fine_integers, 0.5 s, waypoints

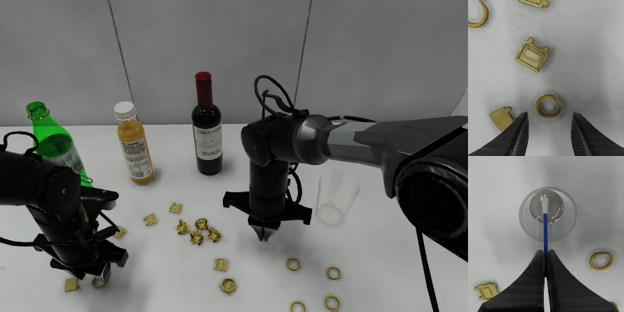R 338 -82 43, -2 -2 -100, -28 -96 2, 1. L 262 205 37, -1 1 -100, -19 -98 0, 34. Camera -8 -31 561, 72 1 -69, 1 -100 0
33762,-8165,4282,30911,-4341,-314,123,26221,20490,3651,-31232,2940,217,3368

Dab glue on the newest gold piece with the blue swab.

32263,-6028,8366,30956,-4272,-284,0,26246,20475,3669,-31215,2939,233,3436
